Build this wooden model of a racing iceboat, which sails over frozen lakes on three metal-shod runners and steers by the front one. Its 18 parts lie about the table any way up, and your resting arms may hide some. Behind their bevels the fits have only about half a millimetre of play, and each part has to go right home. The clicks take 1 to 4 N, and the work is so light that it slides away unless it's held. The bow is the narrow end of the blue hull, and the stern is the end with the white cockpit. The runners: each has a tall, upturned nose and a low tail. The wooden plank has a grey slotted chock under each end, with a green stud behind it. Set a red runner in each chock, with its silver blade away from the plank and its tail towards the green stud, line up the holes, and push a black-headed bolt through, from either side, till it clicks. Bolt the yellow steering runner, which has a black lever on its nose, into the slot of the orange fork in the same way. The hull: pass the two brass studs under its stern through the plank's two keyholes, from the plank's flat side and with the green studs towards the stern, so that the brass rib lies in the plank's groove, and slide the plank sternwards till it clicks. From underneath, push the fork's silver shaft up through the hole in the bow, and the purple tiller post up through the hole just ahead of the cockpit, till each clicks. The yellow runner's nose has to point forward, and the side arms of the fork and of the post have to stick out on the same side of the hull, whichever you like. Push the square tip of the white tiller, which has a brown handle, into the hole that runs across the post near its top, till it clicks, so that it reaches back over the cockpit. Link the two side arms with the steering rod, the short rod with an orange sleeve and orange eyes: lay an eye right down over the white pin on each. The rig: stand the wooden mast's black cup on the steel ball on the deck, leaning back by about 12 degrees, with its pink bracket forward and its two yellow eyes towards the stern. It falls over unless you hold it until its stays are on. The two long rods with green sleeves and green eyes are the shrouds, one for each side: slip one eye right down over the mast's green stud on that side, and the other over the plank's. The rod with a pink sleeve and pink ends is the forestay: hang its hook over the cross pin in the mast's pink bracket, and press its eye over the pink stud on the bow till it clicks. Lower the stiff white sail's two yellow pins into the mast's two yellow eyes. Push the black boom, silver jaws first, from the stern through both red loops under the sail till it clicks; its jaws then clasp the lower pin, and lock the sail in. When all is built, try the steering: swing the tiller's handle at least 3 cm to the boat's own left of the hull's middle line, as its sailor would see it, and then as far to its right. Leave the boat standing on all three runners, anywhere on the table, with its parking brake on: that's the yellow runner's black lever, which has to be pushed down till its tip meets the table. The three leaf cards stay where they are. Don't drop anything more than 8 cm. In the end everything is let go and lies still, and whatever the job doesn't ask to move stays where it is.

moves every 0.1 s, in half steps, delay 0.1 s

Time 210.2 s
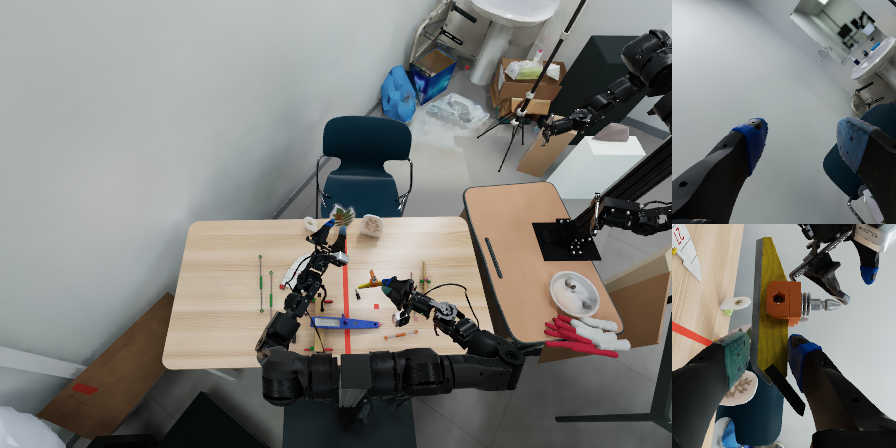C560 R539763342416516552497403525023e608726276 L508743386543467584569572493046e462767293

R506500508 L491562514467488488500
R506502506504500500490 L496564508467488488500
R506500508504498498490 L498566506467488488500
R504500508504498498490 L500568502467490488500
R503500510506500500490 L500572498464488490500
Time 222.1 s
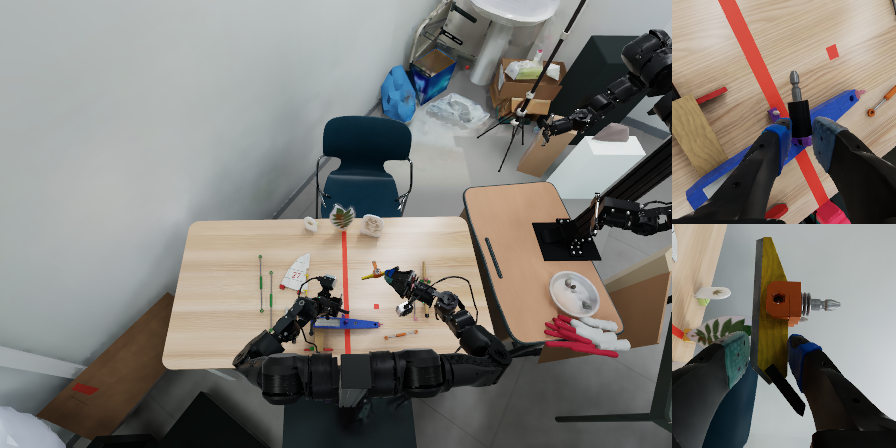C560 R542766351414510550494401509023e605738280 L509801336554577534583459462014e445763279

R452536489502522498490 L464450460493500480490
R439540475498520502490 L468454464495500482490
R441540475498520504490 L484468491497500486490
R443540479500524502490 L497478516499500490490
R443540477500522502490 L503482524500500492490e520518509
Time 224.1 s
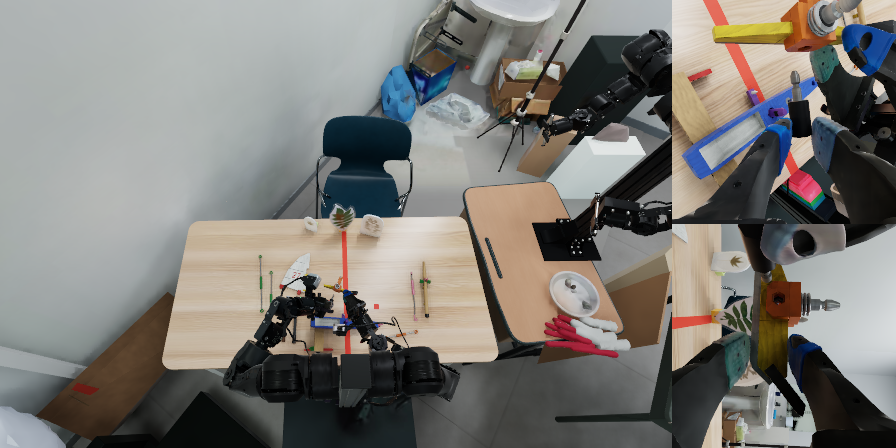C560 R510789344451507587498400507023e582766272 L504790333566569530575445463013e443763272

R500504496
R500504496
R500504498
R500504498
R500504498
R500504498
R500504498
R500504496
R500504496
R498502498
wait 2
L506498502496498502490
L510496507494496502490
L508494506
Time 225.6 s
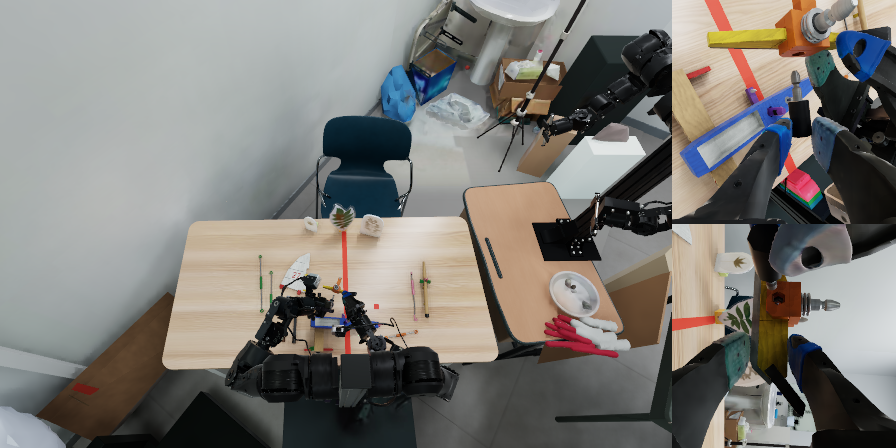C560 R510790344451507587497400507023e581766272 L504789334565570529576444466013e444763272

L502498502
hold
hold
L502500504
L502500506
L502498508
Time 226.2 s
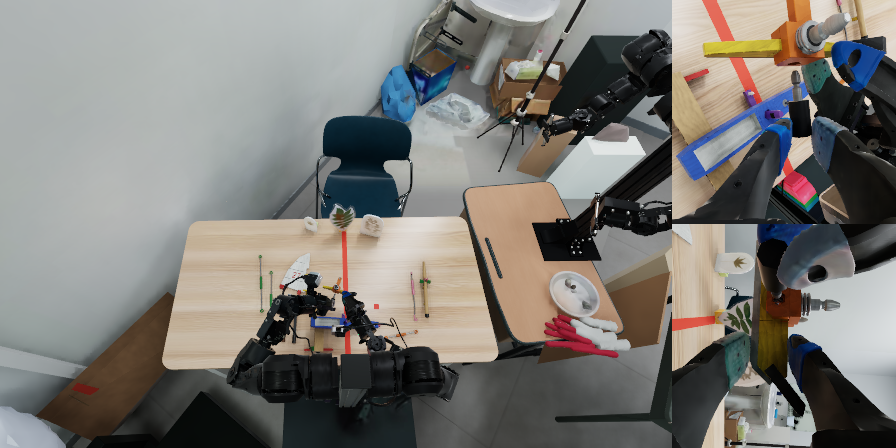C560 R510790344451507587497400507023e581766272 L505789335565570529576444466013e445764274

L504500508
L504500508498500500490
L504500508
L505498514
L507500518
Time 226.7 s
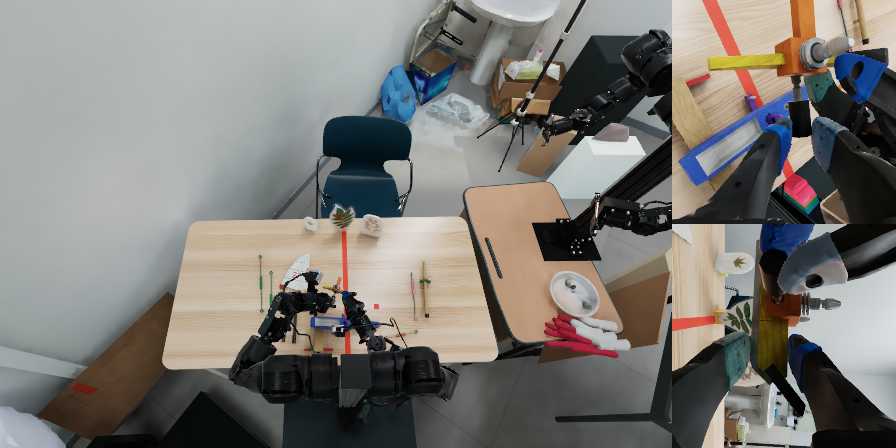C560 R510790344451508587497400507023e581766272 L505789337565571528576444466013e446764276

L507500522
L507500522
L505500524
L505498524
L503498518
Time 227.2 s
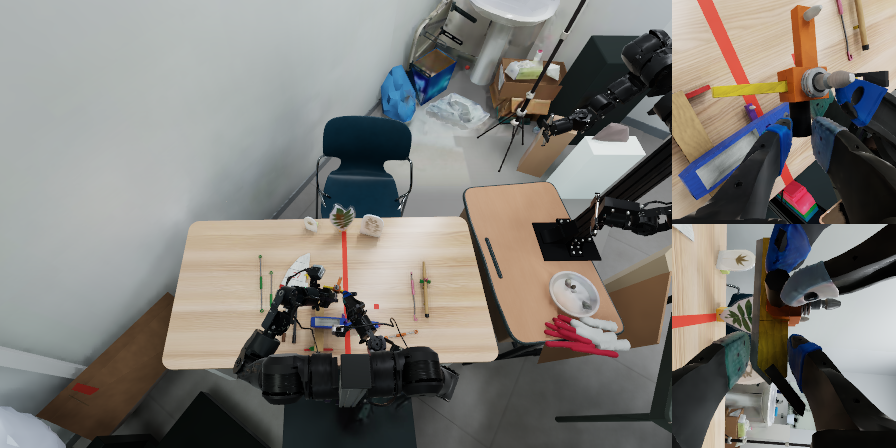C560 R511791344453508588496400508023e581766272 L507790340565571526575443467013e448765280

R496498498 L501498516
R494498496 L499496512
R494496496 L498496506
R494496496 L496496500
R494496496 L494496496
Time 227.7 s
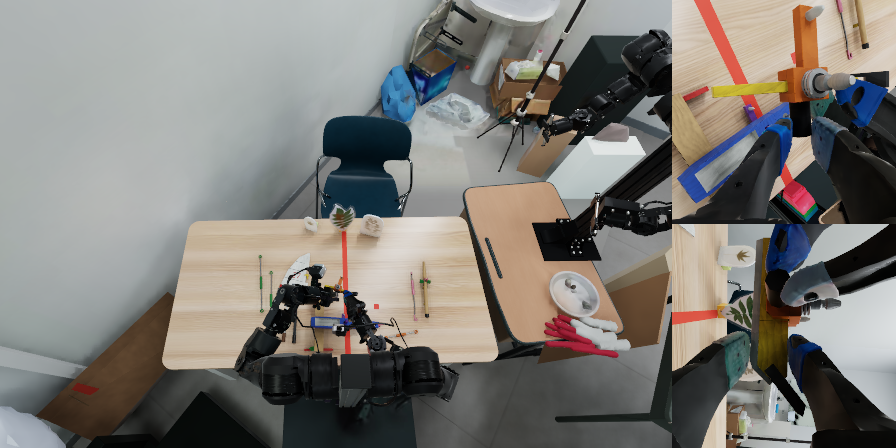C560 R511791344453509588496400508023e581766272 L507790340565571526575443467013e448765281

R496496496 L496494496
L498496500
hold
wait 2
L500498502502498500514
L500498502502498500514
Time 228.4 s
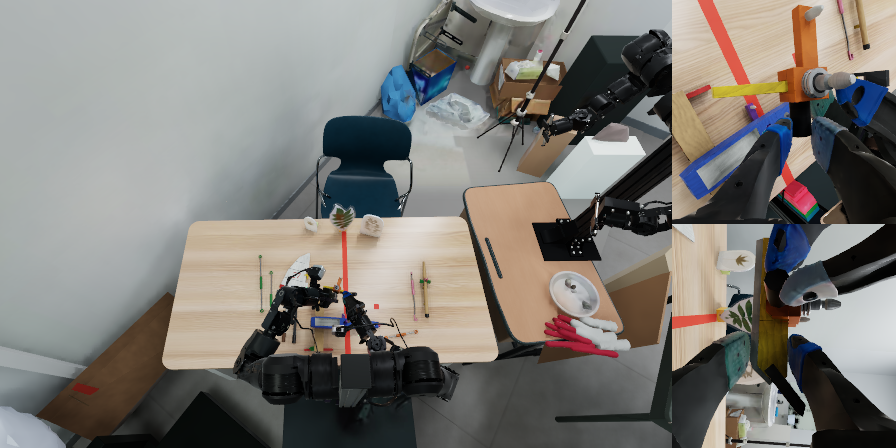C560 R511790344452508587497400507023e581766272 L507790340565571528576444467015e448765280

L500498500500500500511
R508506506
R506504506
R506504504
R506504504
R520502501500500496490 L480480491500502500500
R536502498500496492490 L461458482502504502500
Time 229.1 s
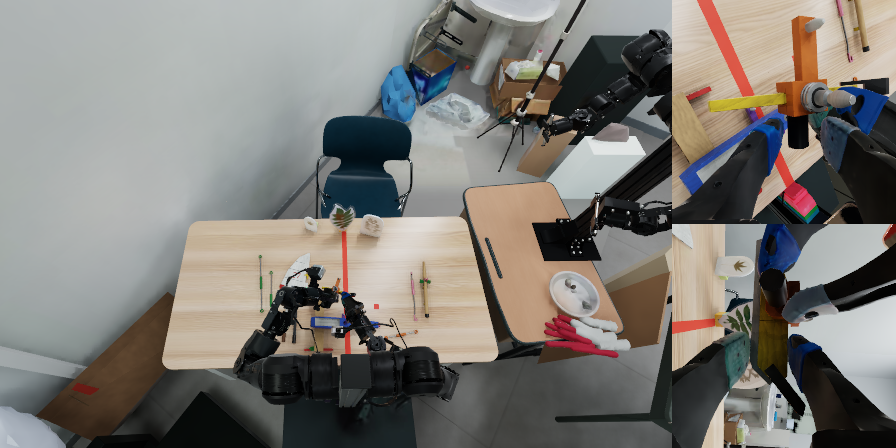C560 R510790343450507586496400507023e583765272 L506788339565571527575443467025e447764279

R536502498498496492490 L461458484
R544498498501494490490 L495494486508516504500
R554498495501490488490 L519524485512528509500
R566500496499490484490 L527536485511532513500
R564496493501490484490 L529534489511532511500
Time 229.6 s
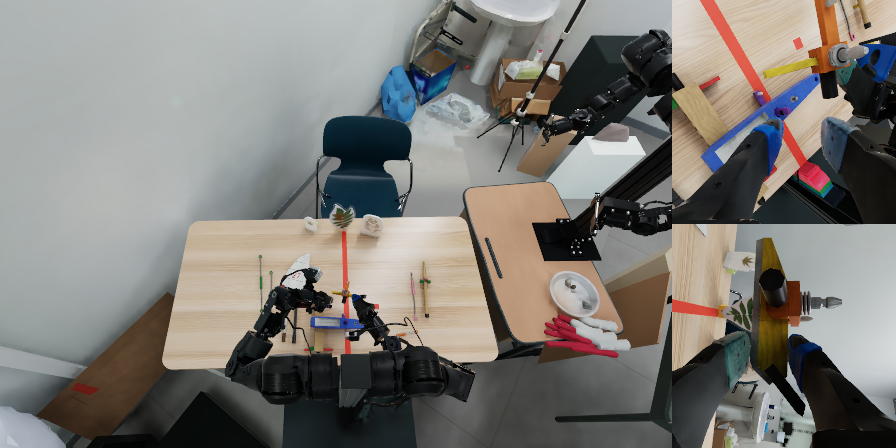C560 R521791340443514581486401507023e593757272 L503788335564573522573452451025e443762279

R564494493501488484490 L529536489511534511500
R564498493501488484490 L527538489513532511500e501496520
R564496495501488484490 L529536489513532511500e501494522
R564498493501488484490 L525536487511534513500
R564496495501490484490 L525536489511532513525
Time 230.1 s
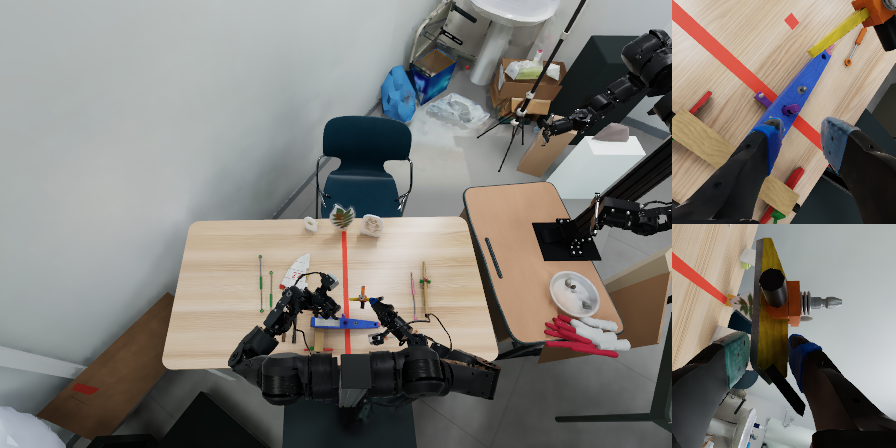C560 R536790337435521573472404503023e603743273 L509797333561578513559466427025e445762283

R564498495501490484490 L529536488513532511525
R566498496501490484490 L529536488511534511514
R568500496501490482490 L529536488511534511500
R568498496501488482490 L529534489513532511500
R568498496501488484490 L529536488511532511500
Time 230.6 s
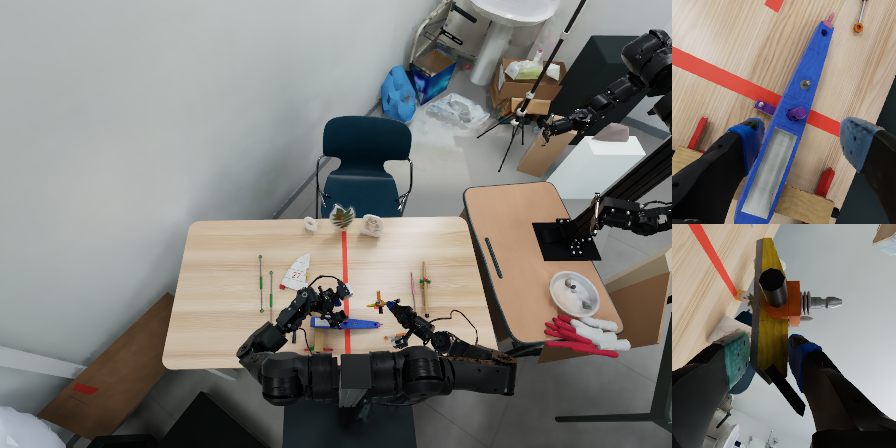C560 R550789333429530564460408499023e608729274 L516806330556583505538481409050e450764288

R568498498501490484490 L529536488511532511500
R568498498501490482490 L527536487511532513500
R564498497501490484490 L527536487511532511500
R558498499503492486490 L525532489512530509500
R544496500504496494490e495528446 L517522491508520508500e507488528
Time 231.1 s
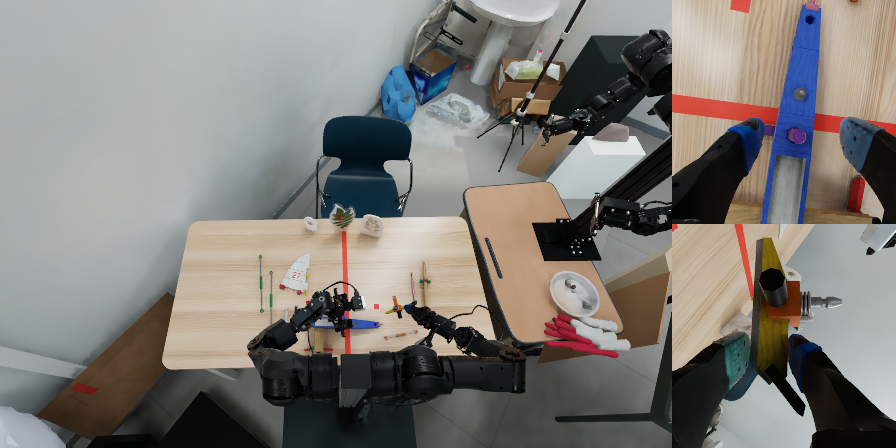C560 R563789331426540554449414494023e609722273 L522815327548588501513494401050e455765292

R540498498504500494490e495526450 L514520495504512504500e503486528
R542498500502504492490 L512520501504510502500
R528498505500504496490 L508522498502506504500
R516498507e495516480 L512516497502506502500
R514496509502502498490e493522476 L510514497
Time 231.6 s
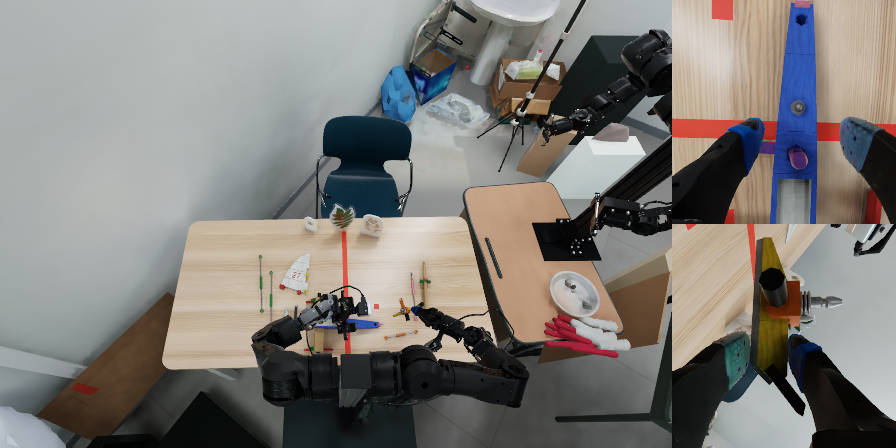C560 R568790328425542551447416492023e608725267 L525819327546589500506497400050e457764295

R515494511504504498490 L508514496500504502500
R514496509 L508514496500506502500e507496512
R514498507502502498490 L510514497502506502500e507496512
R510496507e491526476 L504510500
R508496506e491526476 L504504500
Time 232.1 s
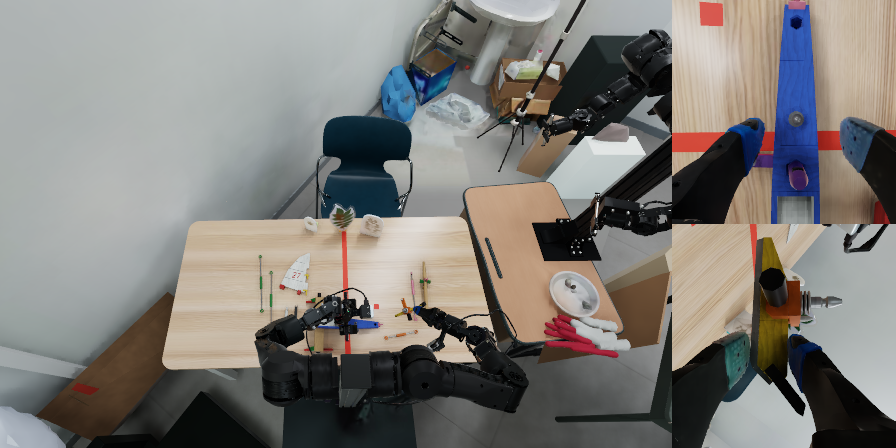C560 R570790328425543550446417491023e607728264 L526822326544590499502497400050e459764297

R507492512504506500490
R507494510
R508498508
R506498508
R506498506
R506498506
R506498506
R506498506
R506498506
R504498506
R504498506
R504498504
R504498504
R504498506
R506498506 L506512498
R506498504 L512524499
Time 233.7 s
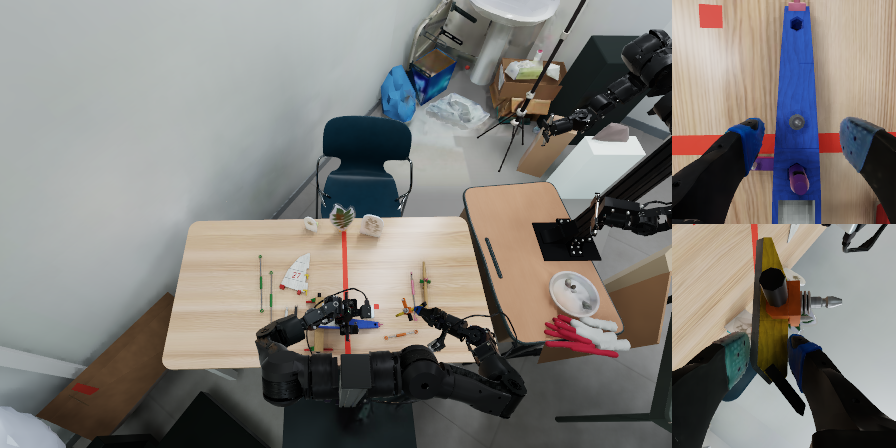C560 R570789329426543552446417491023e606731262 L527823327544590500502498400050e460764297

R504498504 L508520498
R504498504 L504518498
R504498506 L506520496
R504498506 L508520494
R504498504 L504516494
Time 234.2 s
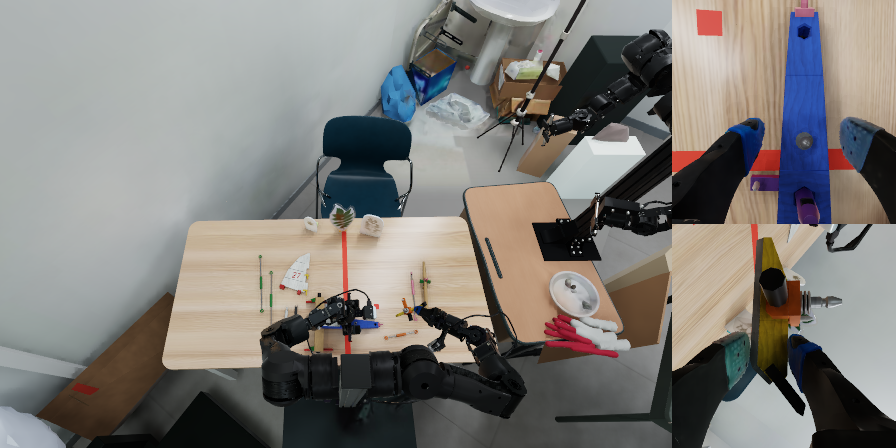C560 R570789329426543552446417491023e606731262 L529828327545590500502499400050e463764298

R504498504 L502514496
R504500504 L504516496
R504498504 L506516496
R504498504 L504510496
R504498504 L502508496
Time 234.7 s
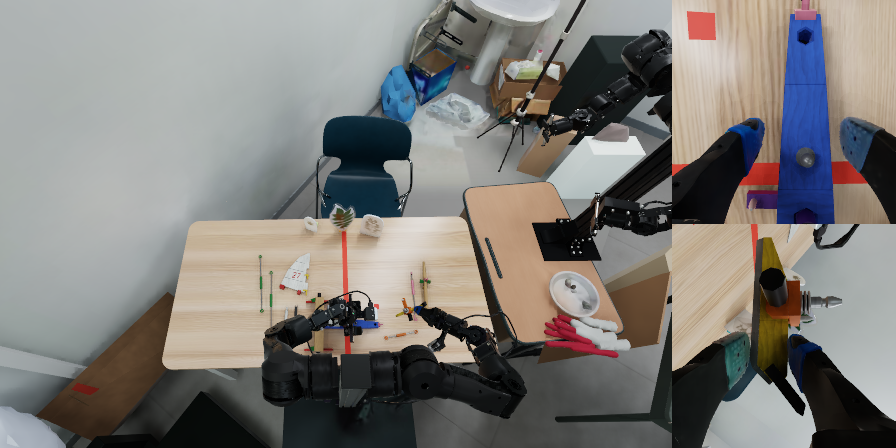C560 R570789329426543552446417491023e606731262 L530830327544590500502499400050e465765298

R504498506 L502508496
R504498506 L500508496
R504498504 L500504496
R504498504 L500502496500500500460
R504498504 L500502496500500500460
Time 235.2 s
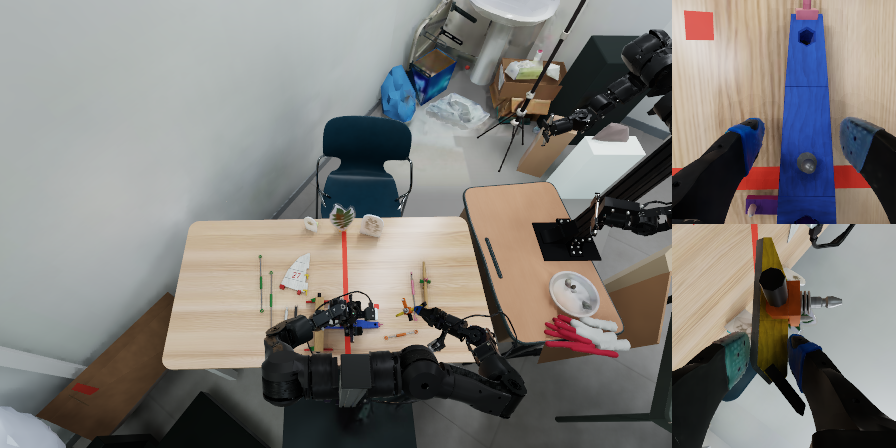C560 R570789329426543552446417491023e606731262 L531831327544590500502499400037e466765298

R504498506 L500502496500500500464
R506498506 L500502496500500500471
R504498504 L500502496500500500471
R504498504 L500502496500500502471
R504498504 L498502496
R504498506 L500502496
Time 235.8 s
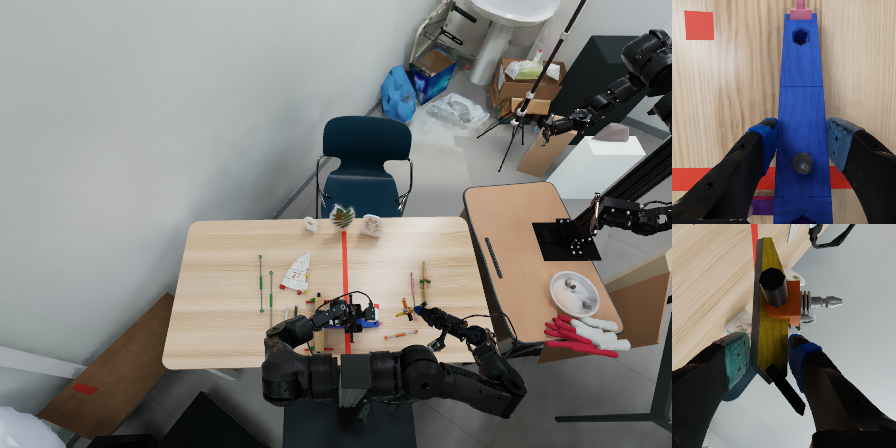C560 R570789329426543552446417491023e606731262 L531831327544590500502499400030e466765298

R504498506 L500502496
R504498504 L498502496
R504498504 L500502496
R504500504 L498502496
R504498506 L498502496
R504498504
R504498504 L498502496
R504498504 L498502496
R506498506
R506498506
R504498504
R504500504
R504498504 L510484505499496484490
R504498504 L517464511500492470490
R504498506e491522485 L521448517502490462490
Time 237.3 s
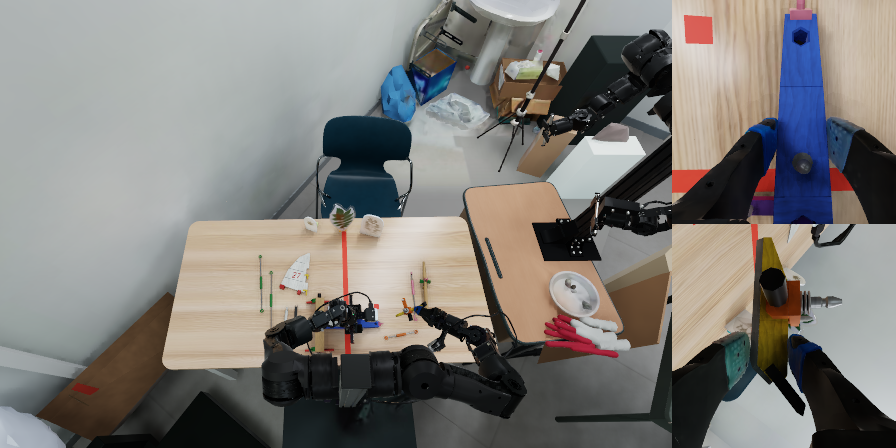C560 R571789329426543552446417491023e606731261 L532829327551586501504499400030e464765296

R504498506e487528481 L523440517502490460490
R504494508 L519432517504490460490
R506494508 L513430519506488460490
R504498506 L509428517506488460490
R504498504e487526485 L505428516506490460490
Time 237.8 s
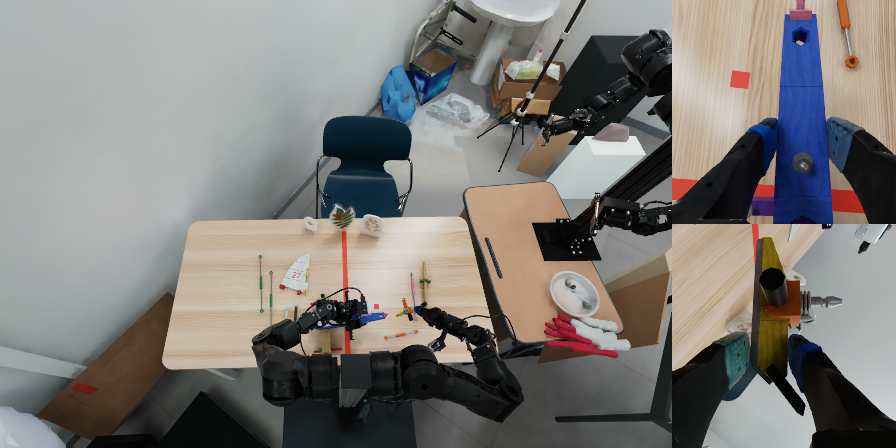C560 R571789329426543552445417491023e605735259 L535815329575565508511499401030e455764292

R504498504e485530483 L499430516506490460490
R503494510504504502490 L495432514506488462490
R503494510 L491434510508488462490e465486486
R506498504 L490436507508490460490e467484486
R491524514e482538499 L494460506507496476490
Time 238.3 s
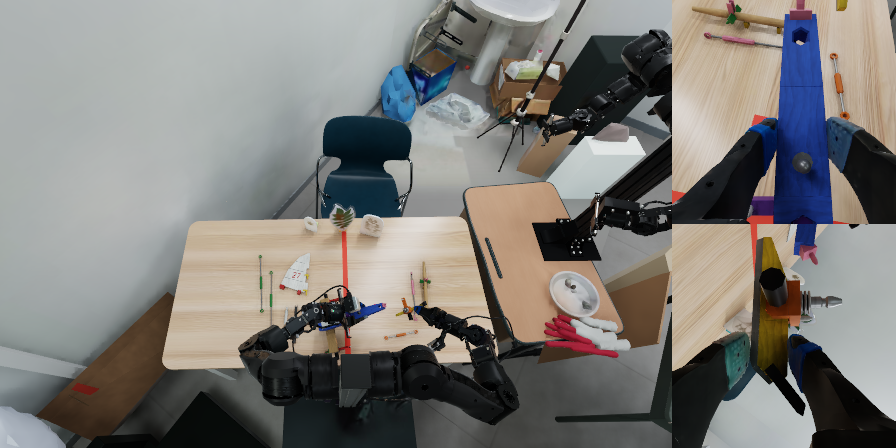C560 R571789329426543552446417491023e602740258 L534801331591538518520499402030e448763287

R475548525e474562509 L500480506503498490490
R471544526 L504484508
R475538525502504502490 L502484508
R479536525502506500490 L502486508
R479534521 L504484508
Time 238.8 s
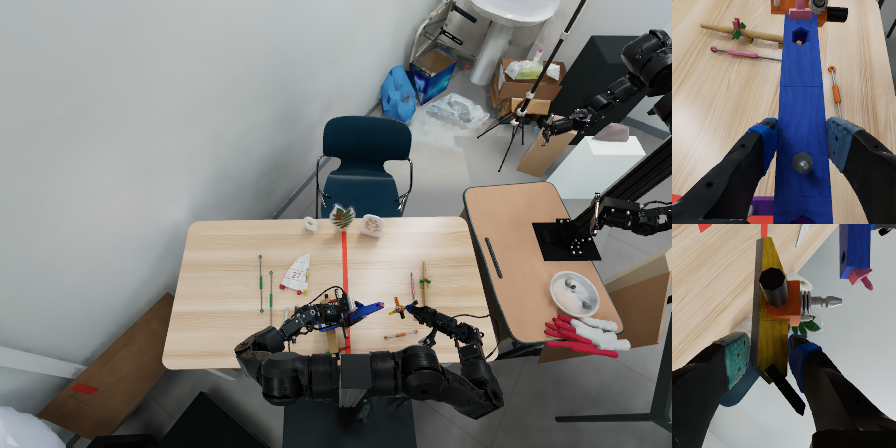C560 R564800334427543553444417491023e598749260 L533800331591536518520499402030e446762287

R483526519 L503484510e495492510
R489520515 L501486510e495492510
R487508511 L502486508
R487500509 L501486510
R486498507e508494506 L501486510
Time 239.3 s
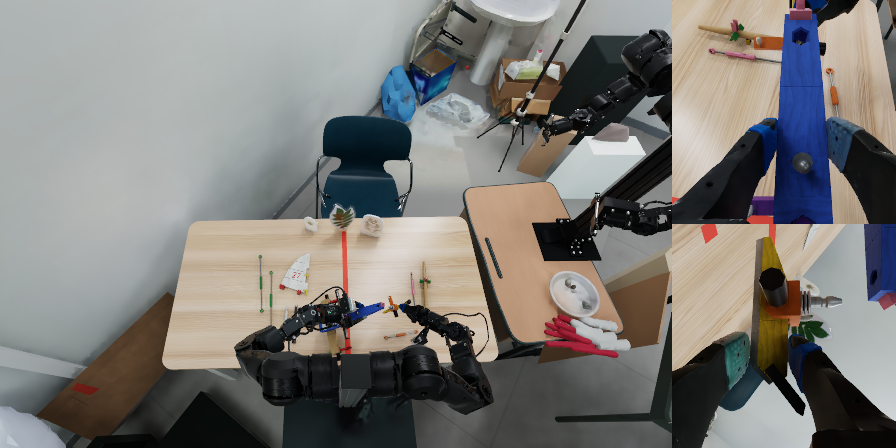C560 R561805336428543554444417492023e595754263 L534800330592536518520498402030e446761287

R484496507e510490507 L501486510
R486496505 L501486510
R485494509 L501486510
R490496507 L501486510
R496496506 L502488508
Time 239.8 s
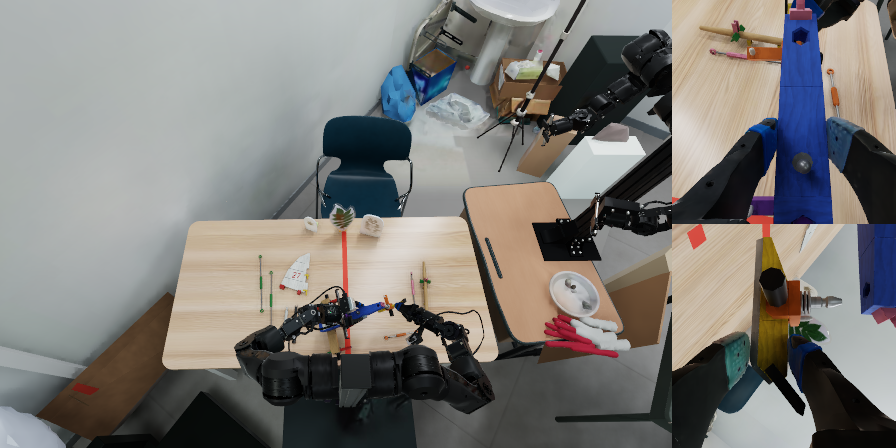C560 R557804337428543554444417492023e596753263 L534799331592535518520498402030e446761287

R500498506e506494504 L500492506
R500498504e506494504 L500494504
R502498504 L500496504
R504498504 L500496504
R502498504 L500496504
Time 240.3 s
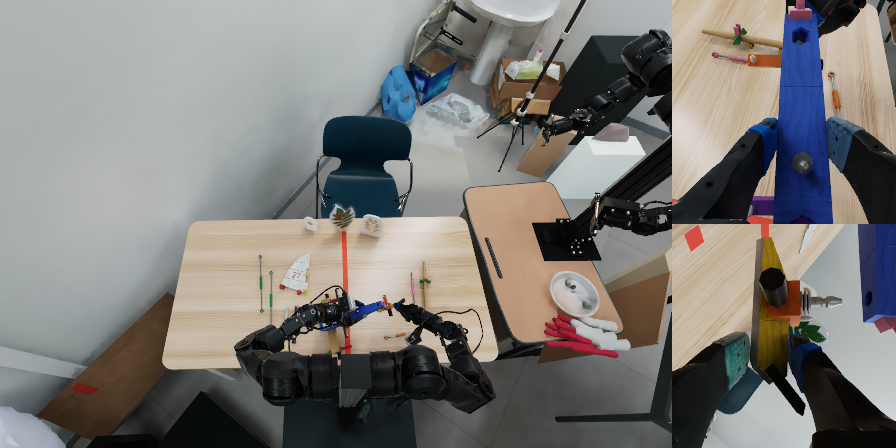C560 R557805337428543554445417492023e596752264 L534798331592534519520499402030e446761288

R502498504 L500496504
R502498504 L500496504
R504498504 L500496502
R502498504
R502498504
R502498504
R504498504
R502498504
R502498504
R502498504
R502498504
R498494502500504504490
R494490500498504506490
R490490495496502508490
R490490493496502506490
R496494496
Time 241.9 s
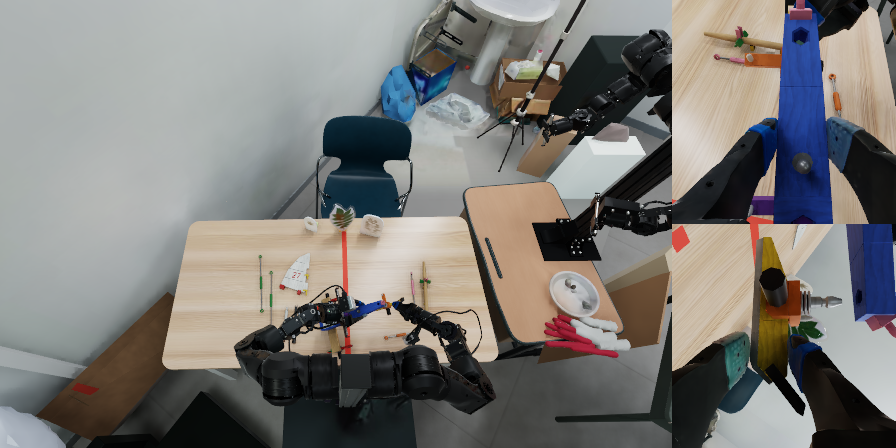C560 R555803337427541554448415495023e596752263 L534798331592534519520499402030e446761288

Re508492504
R504498502e508492506
hold
hold
hold
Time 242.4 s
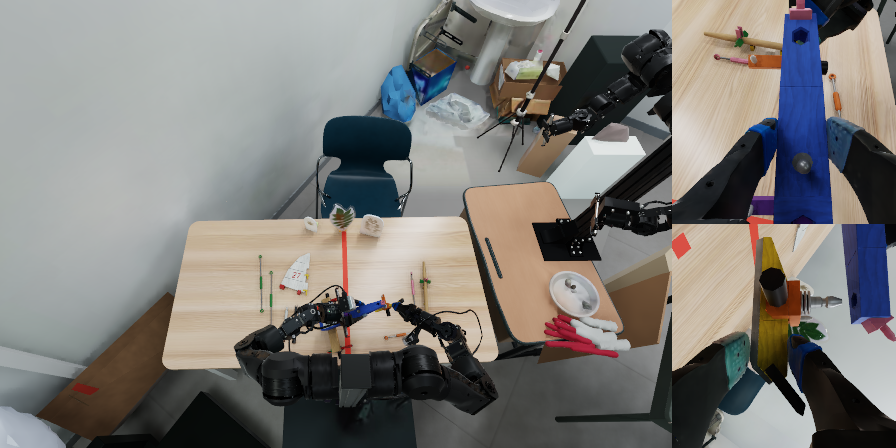C560 R555803336427541554448415495023e597751263 L534798331592534519520499402030e446761288

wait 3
R498498500
R496496498
R496496498
R496498496
hold
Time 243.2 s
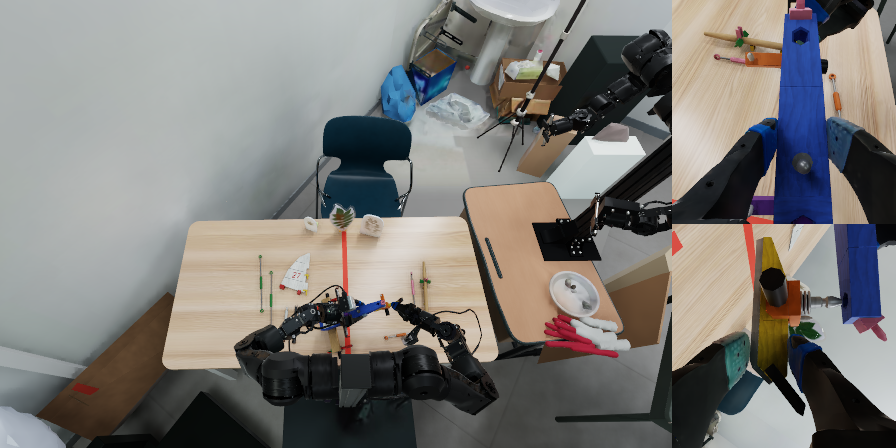C560 R554801336427540555449414494023e598750263 L534798331592534519520499402030e446761288

hold
hold
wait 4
R500496500
R498494500
R498494500
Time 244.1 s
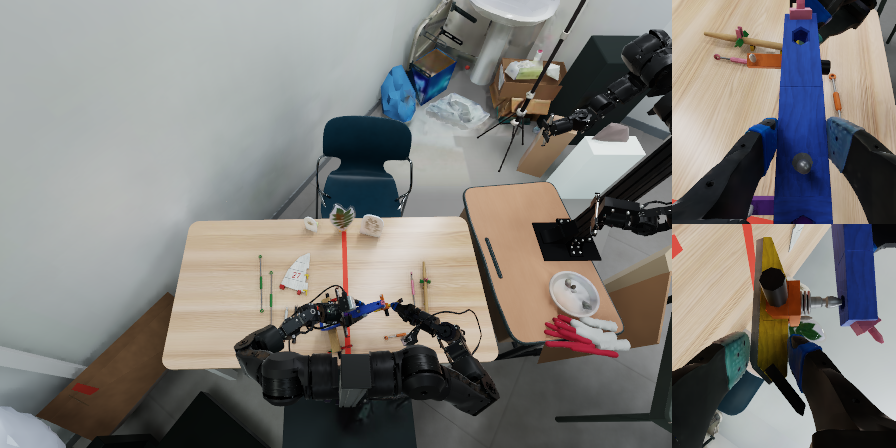C560 R553801336427541554449414495023e598750262 L534798331592534519520499402030e446761288

R496494500
R494488498
R490482497
R488480497e514480503
R486480499e516478505
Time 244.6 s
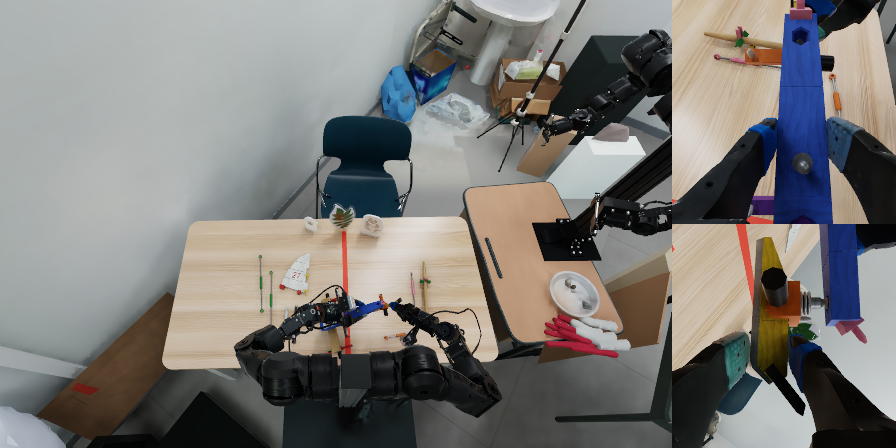C560 R553798336428542555447415495023e599748262 L534798332592533519521499402030e446761288

R484480497
R480478495 L500504498
R480476495 L500504498
R478470495 L500504498
R480476497504496506490 L500506498
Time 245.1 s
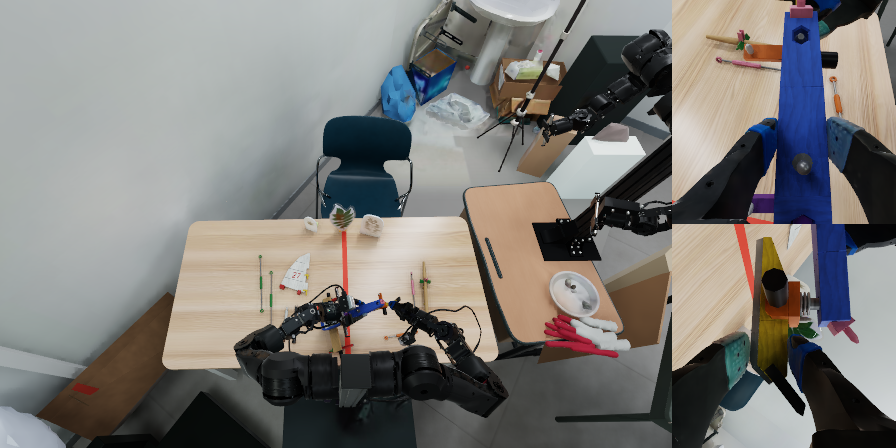C560 R551796335430545556445416498023e601744262 L534797332593533519521499402030e446761288

R480480497504494508490 L498506500
R484490497504494508490 L500506498
R488494497504494508490 L500506498
R492498498504496508490e502500508 L500506498
R494502498502498506490e504498508 L500506498
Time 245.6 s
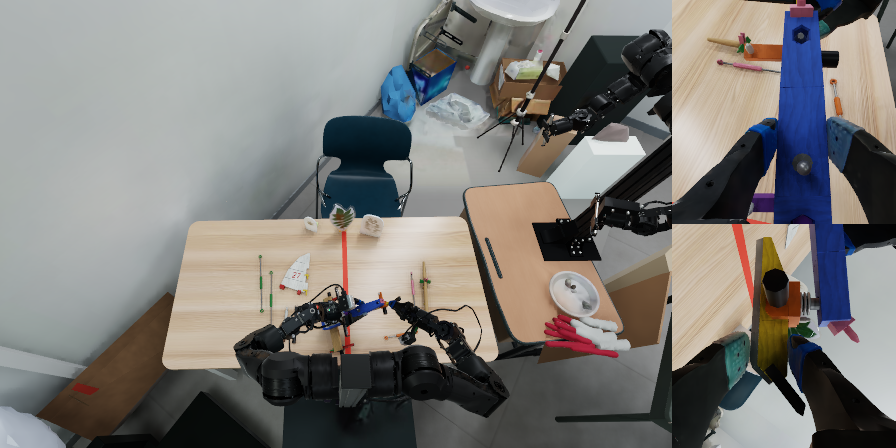C560 R551795336429542556447416496023e602744262 L534797332593532519521499402030e446761288

R496504498 L500506498
R498506498
R498506498
R498504498
R496502498
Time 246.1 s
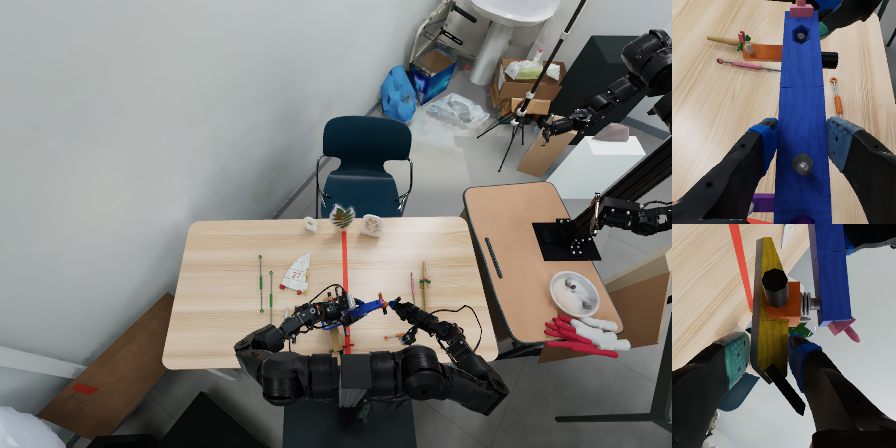C560 R551796336428541556448415495023e602744263 L534797332592533519521499402030e446761288

R496502498
R496502498
R496502498
R496502498
R496502498
R496502498
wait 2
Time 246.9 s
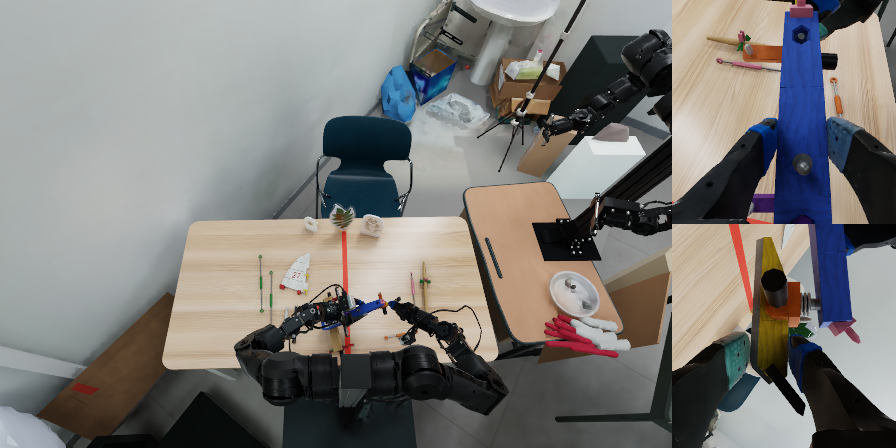C560 R551796336428541555448415495023e602744263 L534797332592533519521499402030e446761288

hold
R500494500503498490490
R502490502507498480490
R498484500507498484490 L502504500
R492482500504498494490 L504506502
R486478499 L506510502
R480472499504496504490e511478511 L508512500
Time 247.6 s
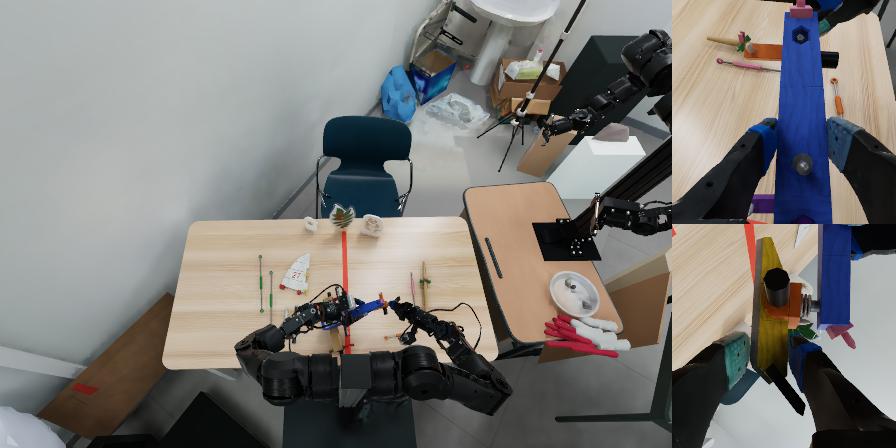C560 R552796336434549557438421495023e603741264 L534797332593532519521499402030e446761288

R478474497506494506490e511478513 L506512500
R476478495503494510490 L502512498
R474478495503494514490 L500512496
R474476495506492508490 L500512498
R476474495508490500490 L500512498
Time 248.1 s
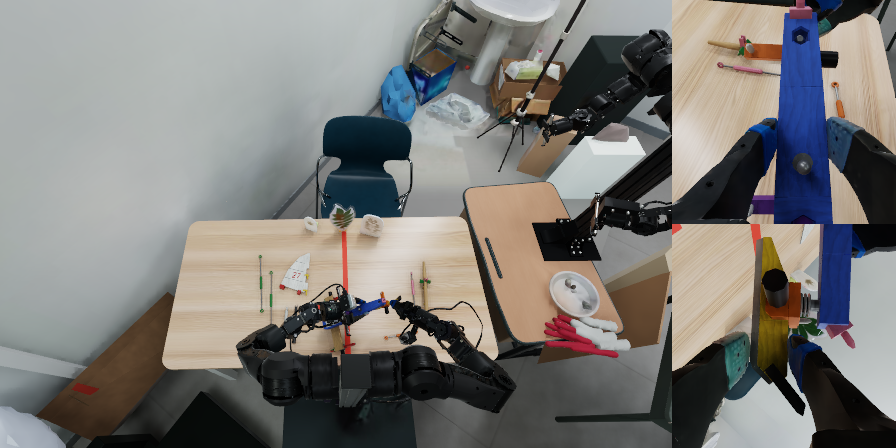C560 R553795336435550558438422497023e605738265 L535797333593531519521499402030e447761288

R478480495506490504490 L496508496
R484490495504492508490 L494504496
R488494497503494510490e502500508 L494500496
R490496497502496508490e504496508 L494498498
R494494500 L496496498
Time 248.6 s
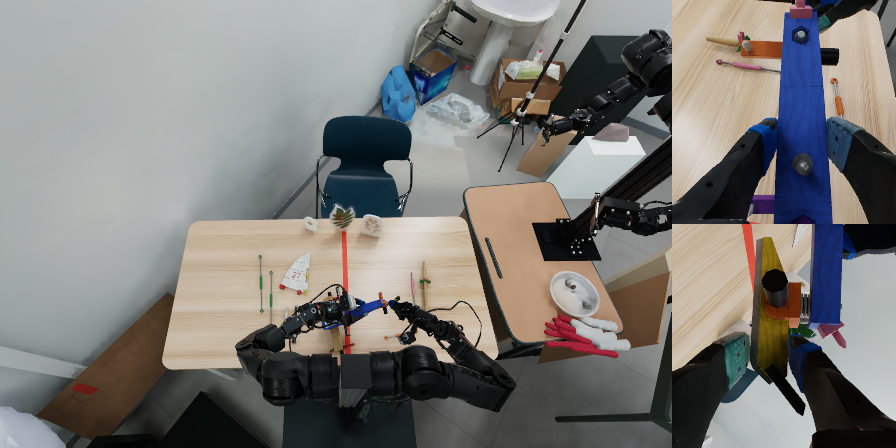C560 R551795336432547556440421494023e605738266 L534798332593533519520500402030e447761288

R496494500 L498494500
R496494500
R498494502
R498494502
R498494502
R498494502
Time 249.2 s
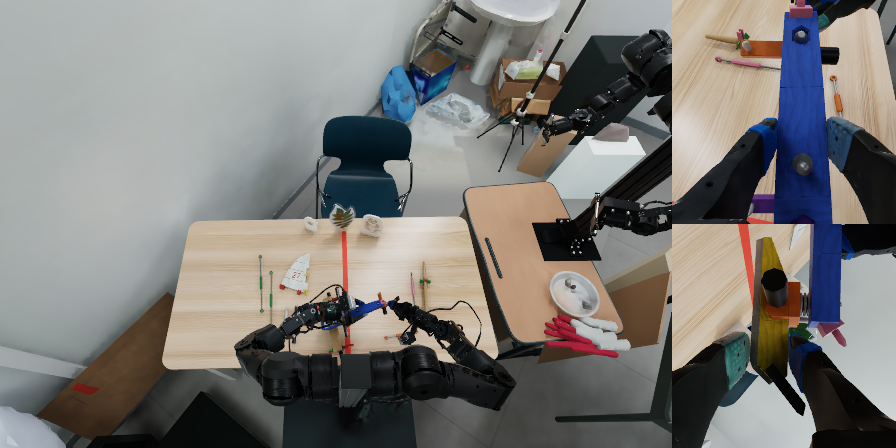C560 R551795336431547556440420493023e605738266 L534798332592533519520499402030e446761288

R498494502
R498494502
R498494502
R498496502
R498496500
R498496502
R498496500
R498496500
R498496500
hold
R498496500
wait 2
R498498500502500502514
R496498500502500500514
R498500500500500500511
R504506500
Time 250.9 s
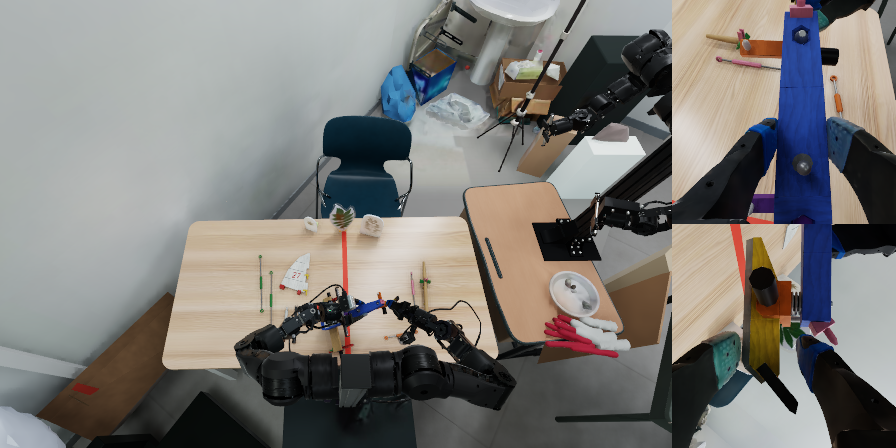C560 R550793336430545556441419491036e605736266 L534797332592533519521499402030e446761288

R506506500
R506506500
R504506500
R527494485 L502504498500500504490
R548480468496504498500 L504508498500502508490
R552480465496504496500 L502510502500502508490
R535504474484514495500 L504510502500504508490
